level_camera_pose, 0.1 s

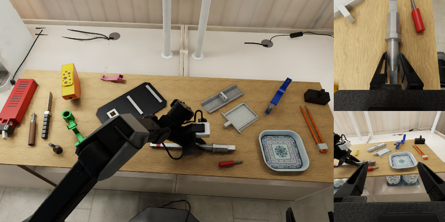R 328 555 65, 5 5 100, 99 10 -5, 91. L 125 721 304, 73 68 -4, -6 0 -100, 20. Camera 774, 0 85 53, 100 0 0
R582639266505505600599510495091 L531680326573568496494500400020

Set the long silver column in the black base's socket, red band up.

L531677326573568497495500400008
